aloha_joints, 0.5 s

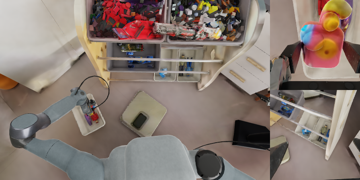R joints -152 34 138 90 54 -31 -78, 295 -578 689, 72 37 -59, 47 -88 1, 101. L joints -22 -30 100 -91 32 -23 40, 386 365 173, 1 0 -100, -36 93 -1, 63. Camera 102 48 1452, 29 -3 -96, -9 -100 0
[-0.382, -0.524, 1.737, -1.591, 0.555, -0.398, 0.697, 0.62, -2.650, 0.600, 2.409, 1.571, 0.937, -0.535, -1.368, 1.00]

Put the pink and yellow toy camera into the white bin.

[-0.240, -0.548, 1.772, -1.451, 0.626, -0.361, 0.530, 0.22, -2.650, 0.600, 2.409, 1.571, 0.937, -0.535, -1.368, 1.00]
